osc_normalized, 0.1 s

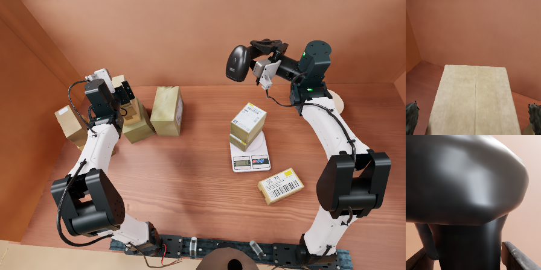R 532 -66 392, 54 84 7, 20 -20 96, 55. L 496 427 282, 87 37 -31, 40 -92 0, 91. Camera -3 3 822, 49 12 -86, 7 -99 -9

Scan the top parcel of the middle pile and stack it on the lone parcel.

[0.000, 0.000, 0.000, 0.000, 0.000, 0.000, 0.67, 0.000, 0.000, 0.000, 0.000, 0.000, 0.000, -1.00]
